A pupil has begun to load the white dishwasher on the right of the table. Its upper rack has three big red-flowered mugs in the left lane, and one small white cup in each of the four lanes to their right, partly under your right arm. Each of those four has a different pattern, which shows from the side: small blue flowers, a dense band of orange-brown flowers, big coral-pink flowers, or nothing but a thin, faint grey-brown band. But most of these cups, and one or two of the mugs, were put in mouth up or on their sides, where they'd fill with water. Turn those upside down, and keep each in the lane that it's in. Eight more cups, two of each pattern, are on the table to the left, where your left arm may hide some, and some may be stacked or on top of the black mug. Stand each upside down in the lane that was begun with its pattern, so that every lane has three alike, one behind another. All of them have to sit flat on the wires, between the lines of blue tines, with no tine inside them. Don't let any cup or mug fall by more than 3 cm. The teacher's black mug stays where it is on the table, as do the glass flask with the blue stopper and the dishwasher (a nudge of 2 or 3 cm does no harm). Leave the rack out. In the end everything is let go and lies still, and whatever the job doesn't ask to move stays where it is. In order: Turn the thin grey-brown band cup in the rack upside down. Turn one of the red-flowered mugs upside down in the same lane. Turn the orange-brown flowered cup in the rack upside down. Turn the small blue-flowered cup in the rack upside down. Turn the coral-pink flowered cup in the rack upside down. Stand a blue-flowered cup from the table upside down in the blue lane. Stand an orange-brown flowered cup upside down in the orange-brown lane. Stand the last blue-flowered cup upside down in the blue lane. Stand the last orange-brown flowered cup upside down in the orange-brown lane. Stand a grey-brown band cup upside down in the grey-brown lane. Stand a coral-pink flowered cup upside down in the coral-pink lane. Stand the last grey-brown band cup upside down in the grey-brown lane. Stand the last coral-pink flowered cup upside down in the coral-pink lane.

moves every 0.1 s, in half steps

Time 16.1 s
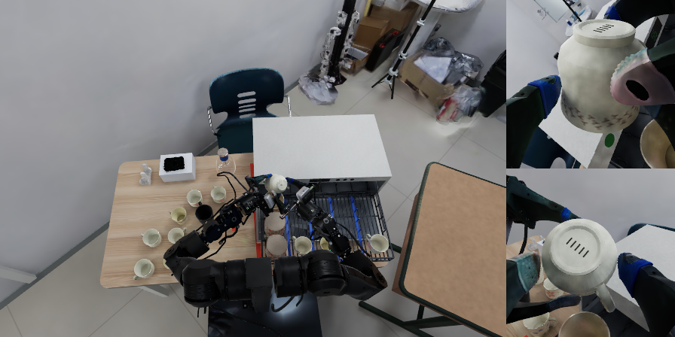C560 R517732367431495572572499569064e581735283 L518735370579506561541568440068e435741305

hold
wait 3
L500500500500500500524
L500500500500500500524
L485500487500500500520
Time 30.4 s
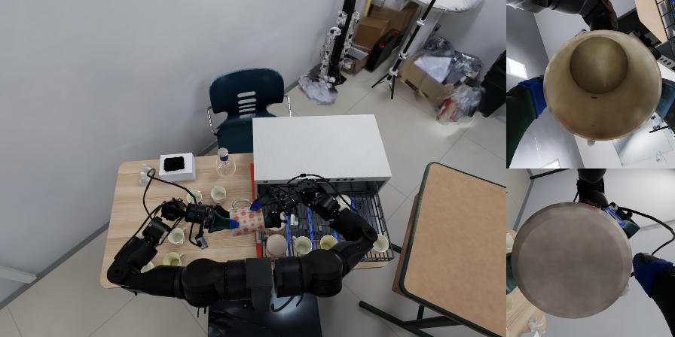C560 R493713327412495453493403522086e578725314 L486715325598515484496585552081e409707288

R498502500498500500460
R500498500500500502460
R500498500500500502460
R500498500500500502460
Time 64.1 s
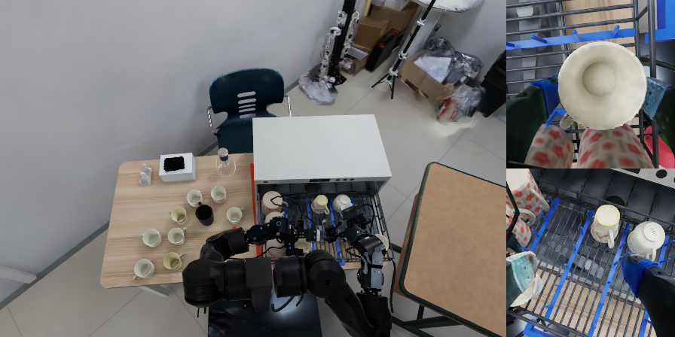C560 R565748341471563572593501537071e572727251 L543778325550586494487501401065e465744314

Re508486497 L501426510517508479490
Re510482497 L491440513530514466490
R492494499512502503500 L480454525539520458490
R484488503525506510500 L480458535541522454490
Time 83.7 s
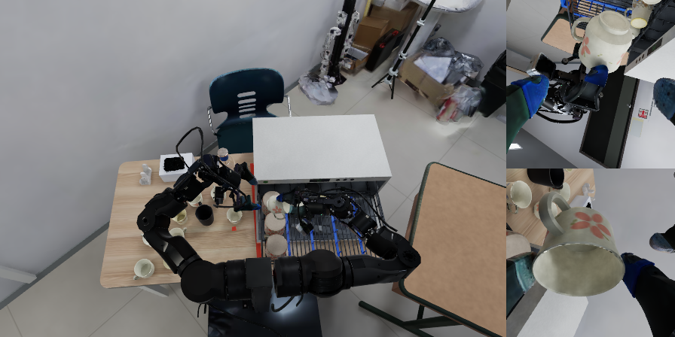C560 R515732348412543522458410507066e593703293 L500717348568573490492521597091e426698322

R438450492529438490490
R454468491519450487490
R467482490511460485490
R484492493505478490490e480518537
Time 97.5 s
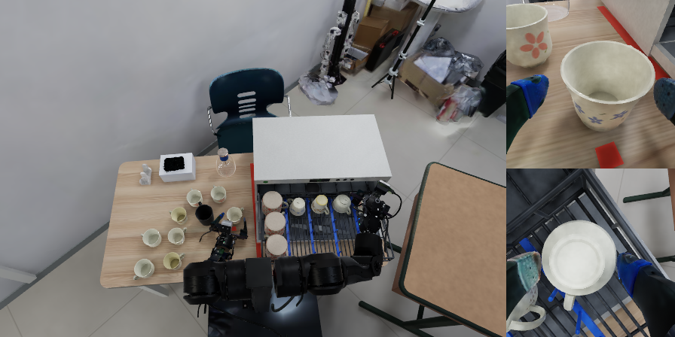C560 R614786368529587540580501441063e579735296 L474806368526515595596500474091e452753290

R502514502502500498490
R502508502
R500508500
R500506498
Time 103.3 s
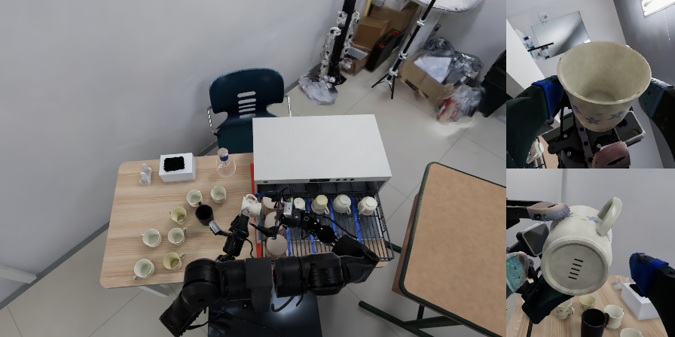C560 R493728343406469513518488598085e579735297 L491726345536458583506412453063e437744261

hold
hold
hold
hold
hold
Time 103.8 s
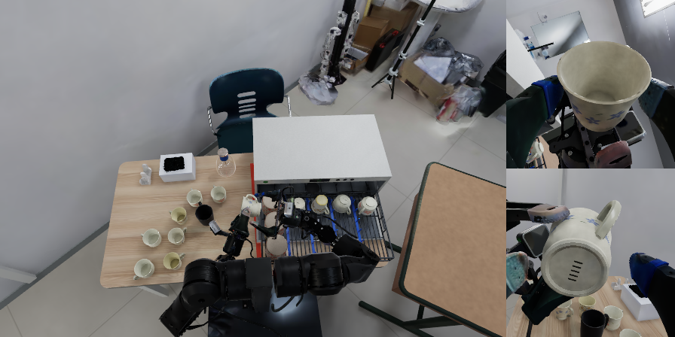C560 R493727343406468513518488598085e580734297 L491726345536458583506412453063e437744261

R500500500500500500460
R500500500500500500460
R500500500500500500460
R500500502500502500460
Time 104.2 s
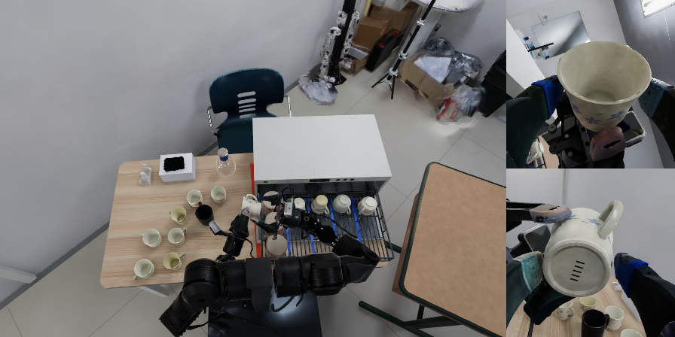C560 R493727343406468513517488598058e580734297 L491726345536458583506412453063e437744261

R500500502500502500460
R500500502500500500460
hold
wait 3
L500502500500500502528
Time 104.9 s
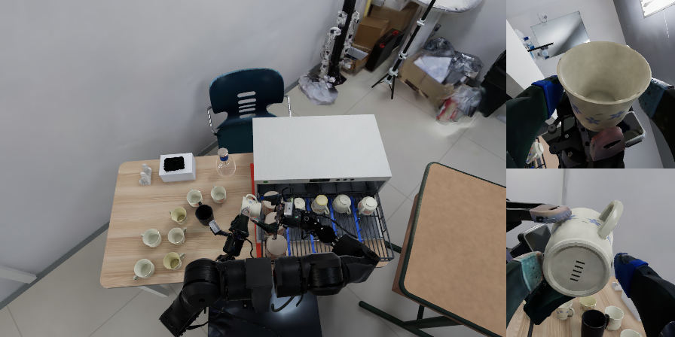C560 R493727343406468513517488598058e580734298 L491726345536458583506412452065e437744261

L500502500500500502528
L493514484496500502523
Re509486511 L488528469494502504505
R524516500495502486490e532458500 L477548450493502514500
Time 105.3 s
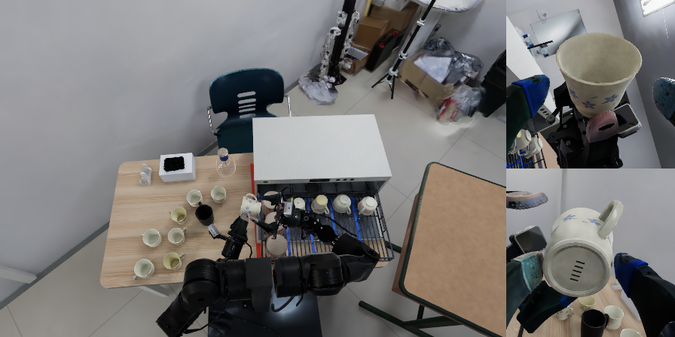C560 R494728343406470514518488598058e581732298 L489727341537458583506412452089e434740258

R552536501490506469490 L468558440493500522500
R574546503485510451490 L442584442489502545500
R580548499480512443490 L419604447490506567500
R582546503476514436490 L403614454487508575500
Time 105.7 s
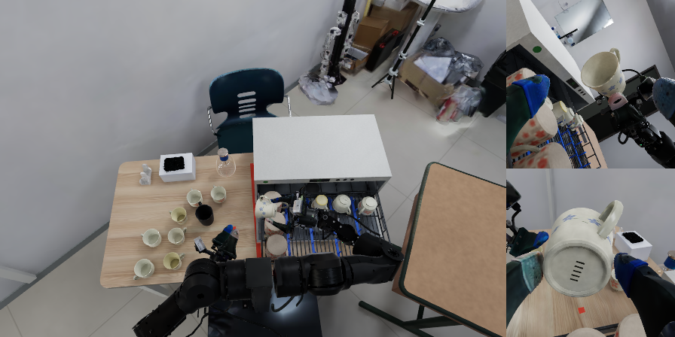C560 R508738345403507523523493597058e591715293 L476741331548473583532417454089e423726255

R580544505472516434490 L399614454483508573500e425396539
R578544507474516432490 L393608455480508569500e436406554
R577540511474516430490 L393602453480512567500
R568540508474516436490 L389596455478510565500
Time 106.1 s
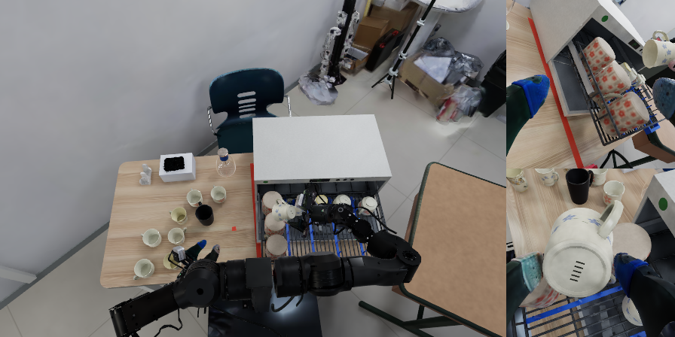C560 R525748346423557527533500595058e594702290 L456760324556505583564434461089e412710262

R560536508476514442490 L387594455476508563500
R550540505475514444490 L383588457476508561500
R542540507475514446490 L379584456476506561500
R530550502475512450490 L376576458474506562500e489480547
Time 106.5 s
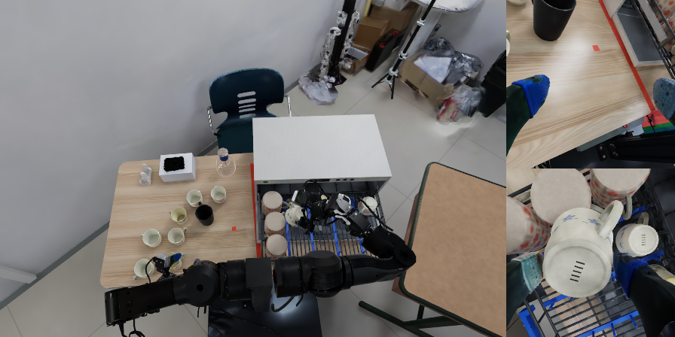C560 R535758347455588519542502591058e593709294 L433777316549540577585460467089e409703269

R524558500475510452490 L376572460472504562500e491484542
R522562497478510461490 L394560467472506558500
R520558497484510469490 L407548482476502557500
R520536499493508480490 L436540494479500545500
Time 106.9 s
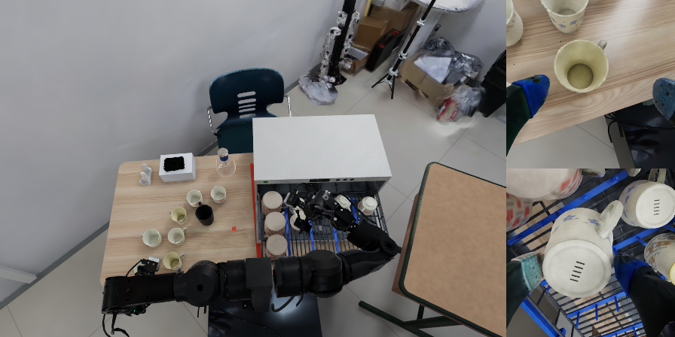C560 R540769346480598508548503588058e588718302 L413789311527569567595491471089e408701275

R516514501499506488490 L460536499482496533500
R512502503501504492490 L484516507493496516500
R506502500e504488504 L495500510
Re504488502
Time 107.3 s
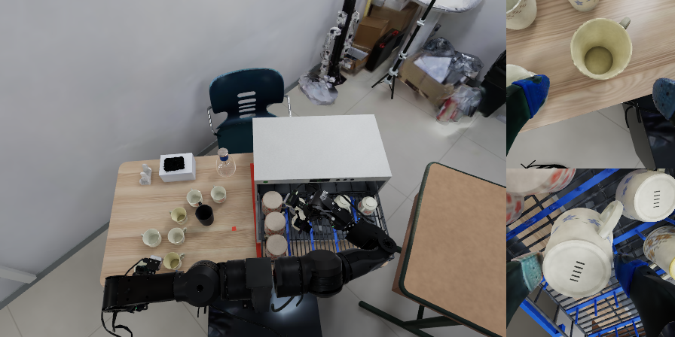C560 R541770347484598508549501587058e587719304 L410793310519576563596499472089e408701276

R506500502
R506500500
R504500500
hold
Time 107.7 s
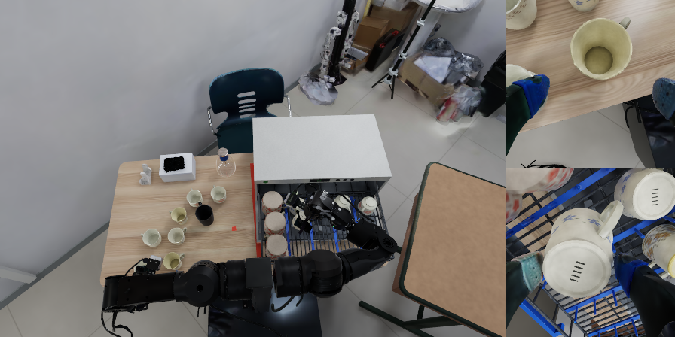C560 R541770347485598509550500587058e588718304 L410793310519576563596499472089e408701276

hold
hold
hold
R504512498 L497506510502498500494
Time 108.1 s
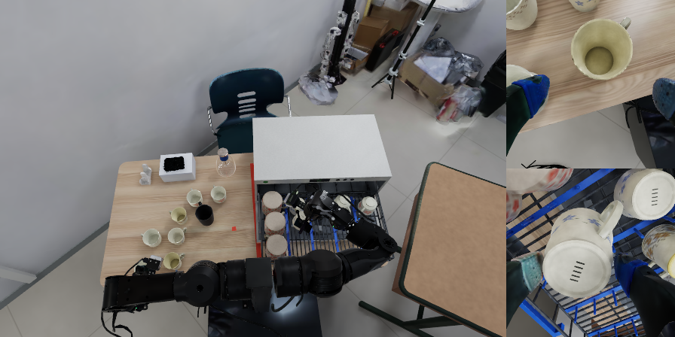C560 R541770347484598509550500587058e588718304 L410793311518575563596500473088e408701275

R506524496 L495512516506496500494
R506540494496500500490 L498520524506496500500
R503548490 L504528528
R500550494 L508528535
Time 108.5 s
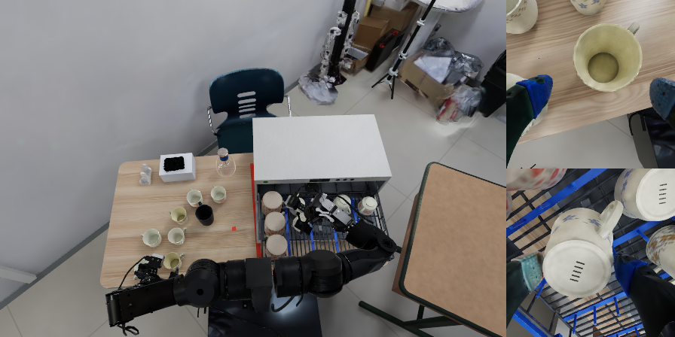C560 R542777347484598509551501586058e587719303 L410797314517575565597501474084e410707268

R498548494 L510528535
R500548496 L510532531
R498546496 L510532529500500498500
R498536496 L509526523498502500500
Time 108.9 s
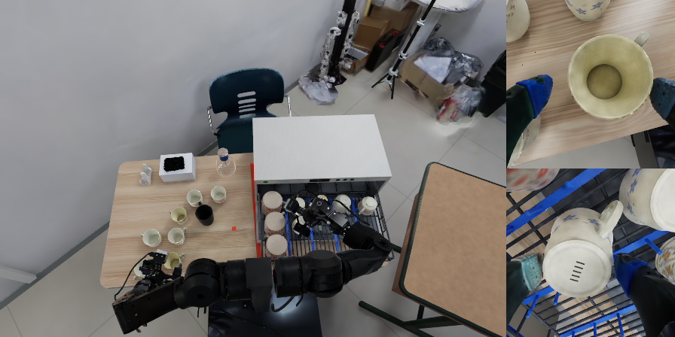C560 R542785347484598508551501586058e586722303 L411803319517575565597501474084e413716265

R496528496500498500490 L509518515498504500500
R498518498 L506510504
R498514498502498500490 L502506500
R498508498 L500504498
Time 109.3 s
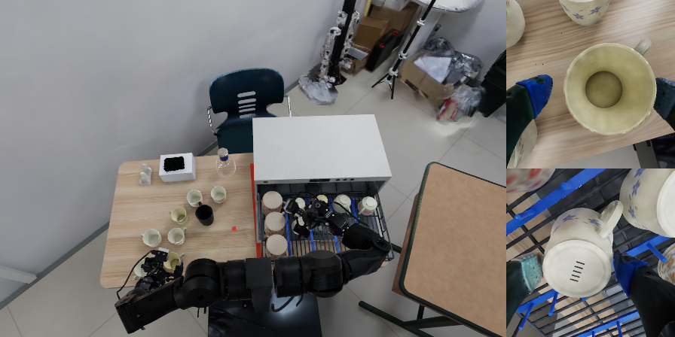C560 R542788348484598510551499586058e586723303 L412805321517574564596501473084e414718265

R496506496 L500502496
R496504496 L500502496
R498504496 L502502496
R498504496 L500502496
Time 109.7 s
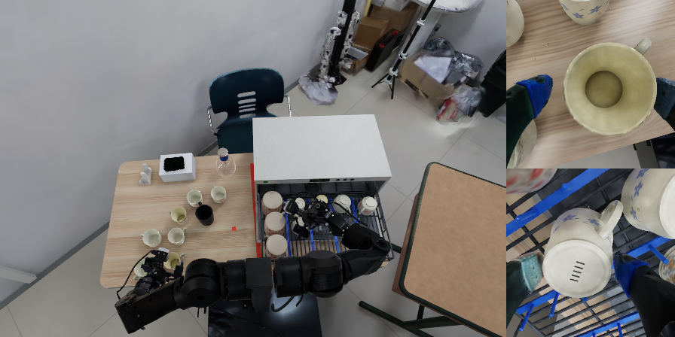C560 R542788347484598510550499586058e585723303 L412805321518575564596500473084e414718265

R498504496
R498502498
hold
hold
R500502500498500500529 L500500500500500500460
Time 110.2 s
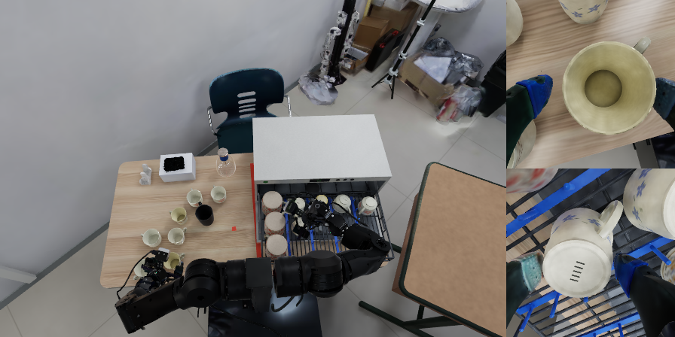C560 R542788347484598510550500587060e585723303 L412805320518575564596500473077e414718265

R500502500500500500529 L500500500500500500460
R500500500500500500524 L500500500500500500460
R502500498500500500506 L500500500500500500460
L500500500500500500460
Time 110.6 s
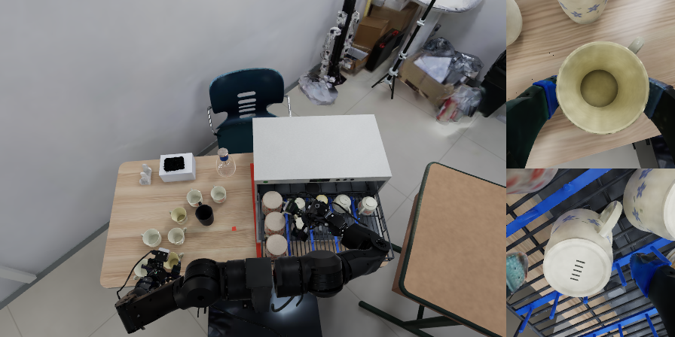C560 R542788347484598509550500587085e585723303 L412805320518575564596500473062e413718265

L500500500500500500460
hold
R502484500 L502484498500502500490
R504468502502498500500 L506468494498504500490
R510448505 L510446497501506492490
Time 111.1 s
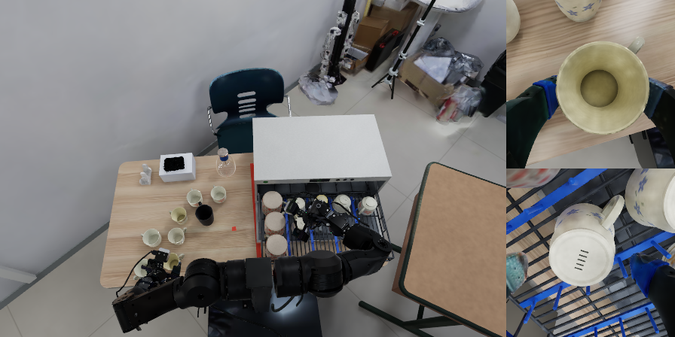C560 R542785346484598509550500587086e587721302 L413802319520575563596499472062e412714266

R510434507506500500500 L512434503503508486490
R498426508515498515500 L547428515510510469490
R484426507522492529500 L584424527519510451490
R460432505533484544500 L608420535526508442490
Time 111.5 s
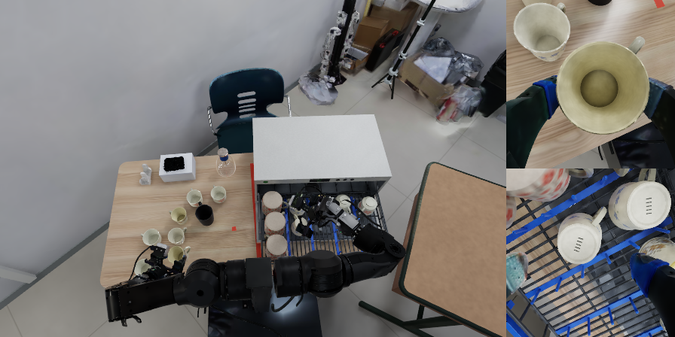C560 R540770348468593521547496588086e591713297 L425787323541561568591478465062e409705271

R436442500537478554500 L616420535526506440490
R434448494537472554500 L620416534526508440490
R442452494537470550500 L620412532526508442490
R451454489537464548500 L616408529525508445490
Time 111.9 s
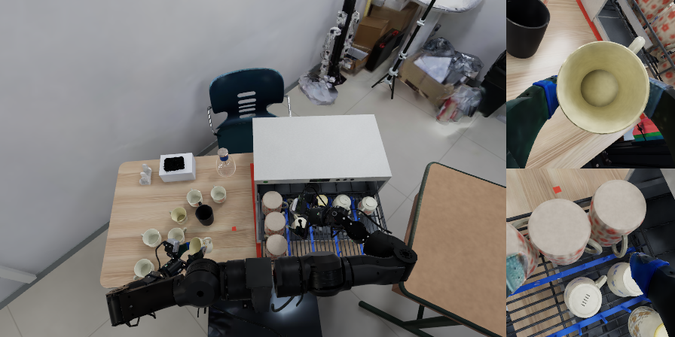C560 R526758348430564533530485594086e594705291 L448772327564530571574450454062e410708269

R453456485535460548500 L617406525525510445490
R461458480533460548500 L617402519523510447490
R459456475531458552500 L615402517521510449490e514546495
R464458468525456554500 L613396513521512451490e514548501
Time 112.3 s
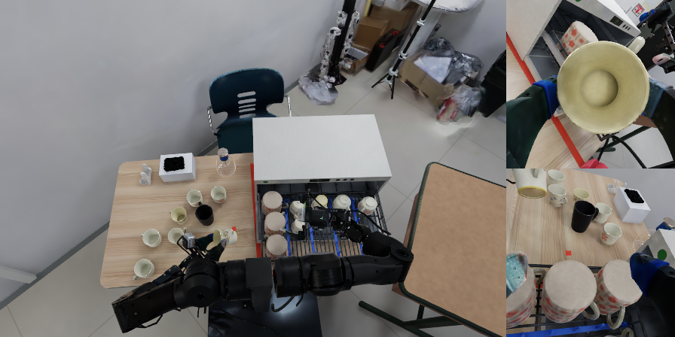C560 R517747343405526517509468594086e593710292 L471755329575498567550436442062e413716266

R468460466521456555500 L609394513521512453490
R474468464513460551500 L597396514517510457490
R476474466507464547500 L587404512514508463490
R476476470506472536500 L567426510510504475490
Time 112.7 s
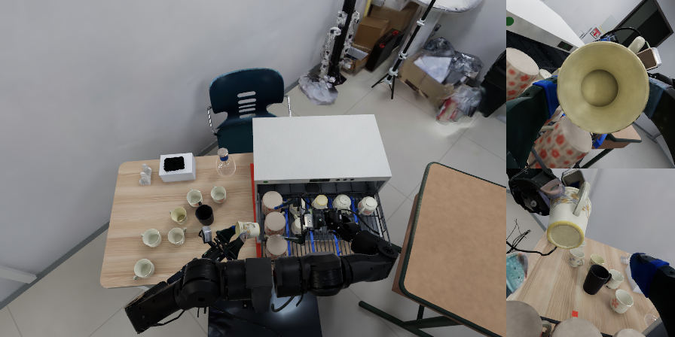C560 R511741334401490490495461592086e588721297 L489739330576475560530432433062e417726265

R472476474504480530500 L552444509505502482490e513532517
R483484487503490516500 L526468506503502490490e503514516
R494496498502498506500 L510478503504502494490
R502500504 L500488504
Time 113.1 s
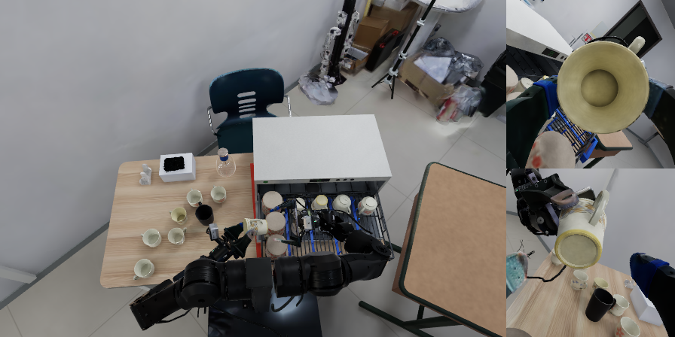C560 R509738331403480483493460591086e586725299 L494735331576471559526431433062e418729267

L500490502
L500492502
L500492502
L500492502
L500494500
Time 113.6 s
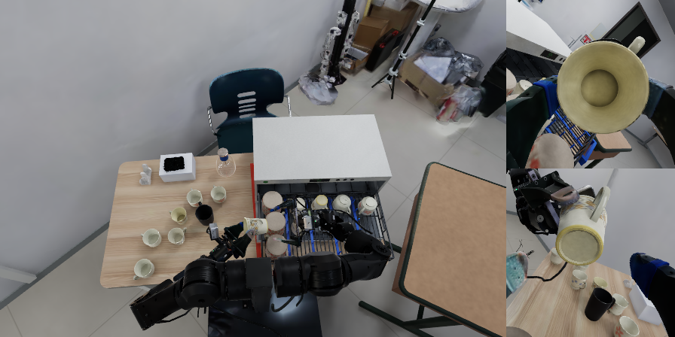C560 R509738332403480484493459591086e586725299 L494734331575470559525431432062e419729267

hold
hold
hold
R486496495500498500496
R473492490
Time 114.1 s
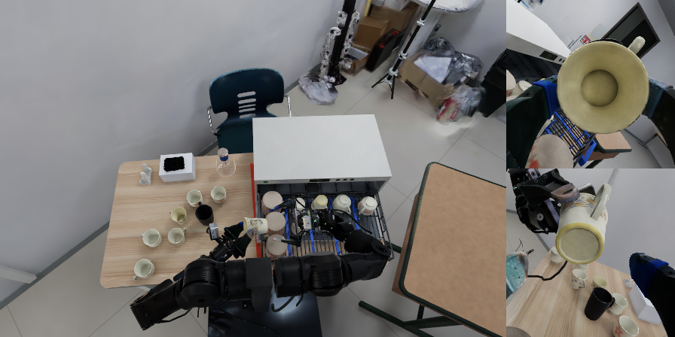C560 R507738331403481484493459591084e586726299 L494734331575470559525431432062e419729267

R463488488
R463488490
R460490491498500502500
R460490491e495502514
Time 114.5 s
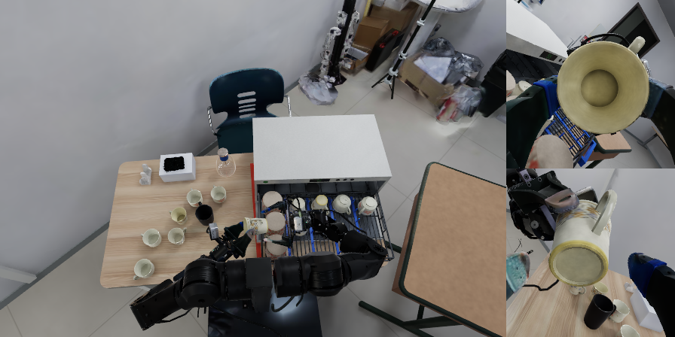C560 R500737330403481484493459591082e584728300 L494734331575470559525431432062e419729267

R468494494498502500500e497496514
R478500499500504498500
R488498501
R494498500
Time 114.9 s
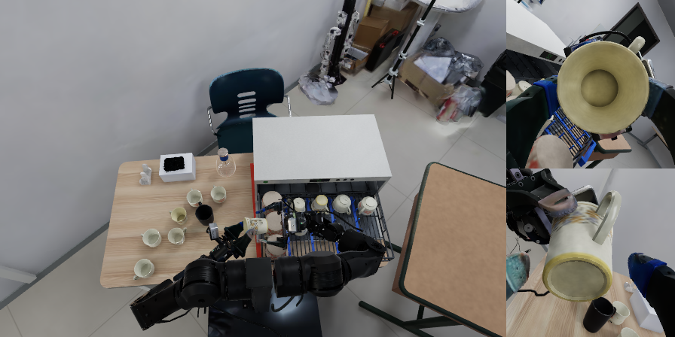C560 R497737330403482486494459591082e584727301 L494734331575470559525431432062e419729267

hold
hold
hold
R498498498498500500460
R498500498498500500460
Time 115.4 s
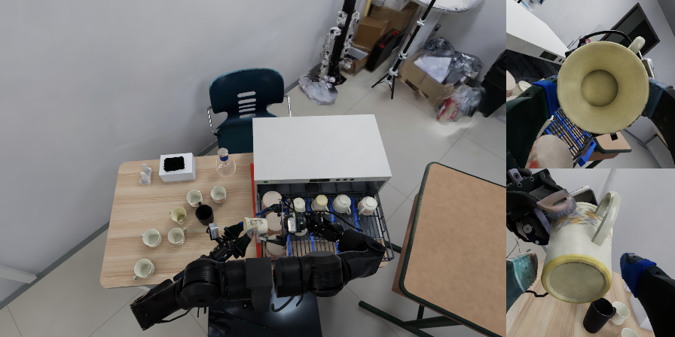C560 R496736330403481486494459591062e584727301 L494734331575470559525431432062e419729267

R500500498500500500460
R500500500500500500460
R500500500500500500460
R500500500500500500460
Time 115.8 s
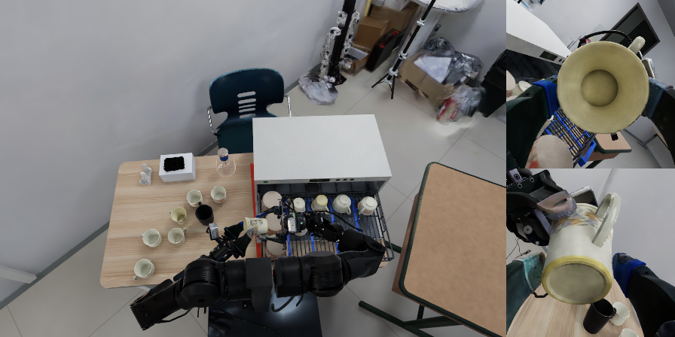C560 R496736330403481486494459591055e584727301 L494734331575470559525431432062e419729267

hold
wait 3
L498502500500500500530
L498502500500500500530
L485514489498500504525
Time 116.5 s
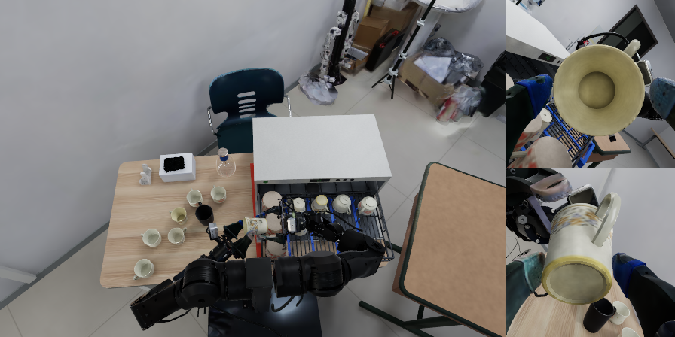C560 R496737330403482486494459591055e584727301 L493733331574468559524431432087e418728267

L471528476496500508507
R516504505499506488490 L450544461493502514500
R529510510496512476490e531450490 L437554454491502519500e461422512
R541514523493524459490e541428479 L416580471493494540500e462418524
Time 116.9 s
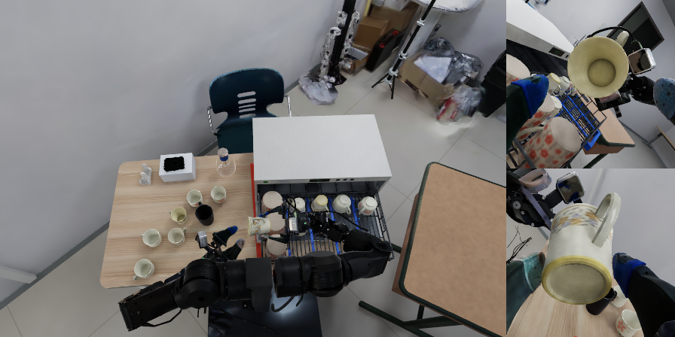C560 R500739332400495493496463593055e587721299 L483739325575474560530433433091e413719267

R540516531493530449490 L401598488497490554500
R550516541491536445490 L387606511498480558500
R555518548488540443490 L384604521500476556500
R569524552486544443490 L382600525499472552500
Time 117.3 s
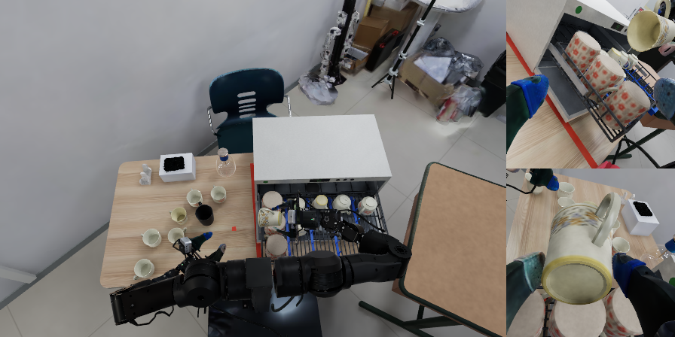C560 R511745341408535519509472596055e593708294 L462758328570500571562449440091e410711269

R577526553485544445490 L380596525497470550500
R589532552479544447490 L378594522493466548500
R595532550477546446490 L377594518489464545500
R606536541473544446490 L377592510485462543500
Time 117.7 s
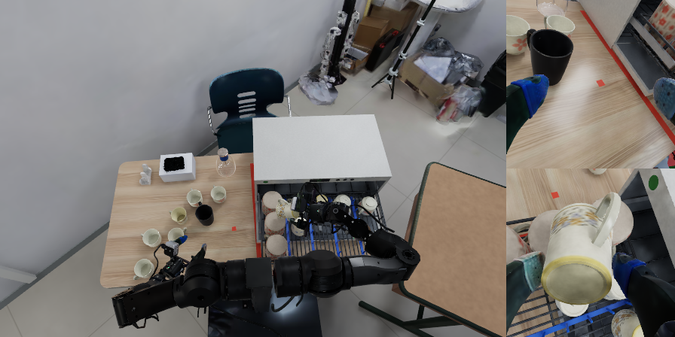C560 R530754350439572534530481594055e594703291 L438776332547524585587471459091e412714268

R610536531471542448490 L375592504485460543500
R617538519465538450490 L388586497482460539500
R616540509461536451490 L400582494482460535500
R607538495461530457490 L436560502486472525500
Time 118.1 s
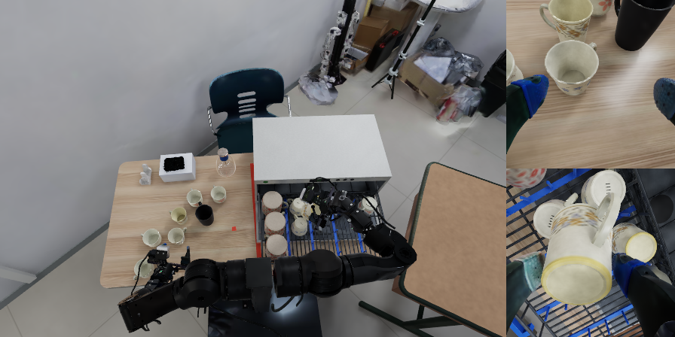C560 R553763352478595522548491587055e593706295 L417793332516543589599493486091e414720266

R593536484460524463490 L461544512489480517500
R568532476466516472490 L483522511493488510500
R544530471473508480490 L490512503496494506500
R519514483487502491490 L494506498
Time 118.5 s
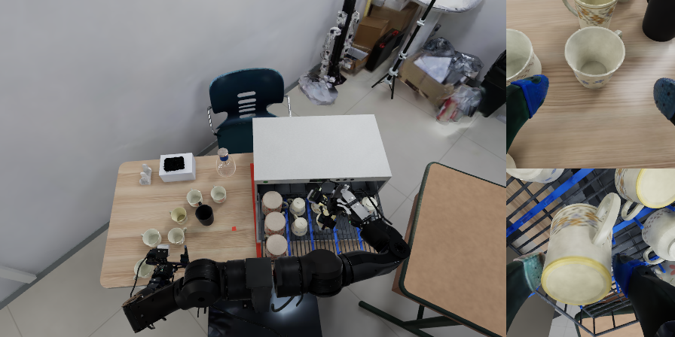C560 R565769347497600502556500583055e592709298 L414797333506547588600499493091e416724266

R508504495 L496504498
L496504498
L496504498
L496502498
L496502498
L496502498
hold
R502510496500494500490 L498514508500492500493
R502524494500488500490 L499524518502482498493
